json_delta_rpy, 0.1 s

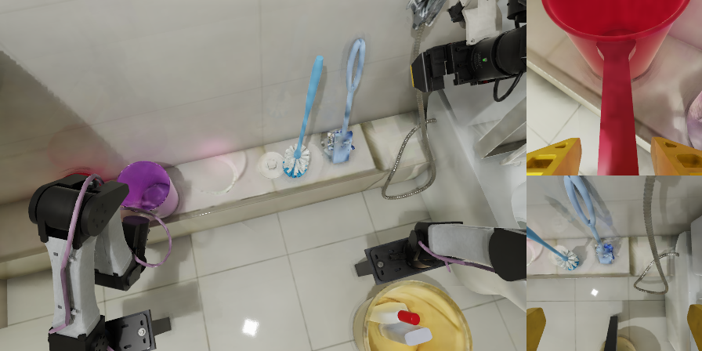R 273 -394 554, 46 1 -89, -2 -100 -2, 94. L 252 343 121, 59 43 -68, 55 -83 -5, 45. Camera 4 2 1078, 30 -8 -95, -26 -97 0

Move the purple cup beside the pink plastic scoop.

{"left": {"position": {"x": 0.3, "y": -11.3, "z": 19.6}, "rotation": {"roll": -0.1, "pitch": 0.9, "yaw": -2.9}, "grip": 0.55}}
